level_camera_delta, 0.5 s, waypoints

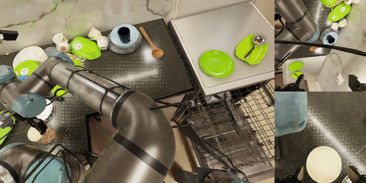R -493 664 135, -17 93 -34, -90 0 44, 88. L -285 212 275, 46 69 56, -46 -36 81, 88. Camera 771, -6 91 41, 100 6 0

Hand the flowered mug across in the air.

R495539484500500500500 L500500500
